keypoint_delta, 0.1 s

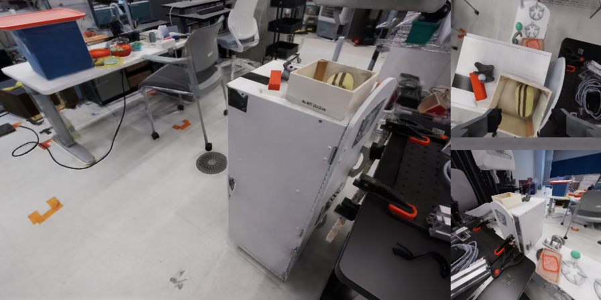R 260 100 469, -1 100 -1, 90 0 -44, 65. Camera 239, 0 65 76, 100 1 0

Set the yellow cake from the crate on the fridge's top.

R489498491498500505505499499
